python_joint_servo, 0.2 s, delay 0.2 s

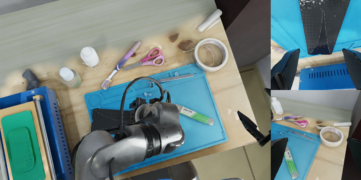R joints 18 -40 -91 -40 58 71 60, 165 -277 172, 89 36 -28, 37 -93 -1, 82. L joints -137 9 -102 -3 -52 77 -64, 219 3 68, 13 39 -91, -94 34 1, 61. Camera 165 8 760, 18 -5 -98, -29 -96 0
right.servo_j([0.312, -0.706, -1.591, -0.705, 1.019, 1.241, 1.055])
right.gripper.move(0.082)
left.servo_j([-2.399, 0.150, -1.781, -0.056, -0.899, 1.345, -1.116])
left.gripper.move(0.061)

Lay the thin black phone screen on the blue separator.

left.servo_j([-2.404, 0.224, -1.770, -0.151, -0.912, 1.363, -1.081])
left.gripper.move(0.082)
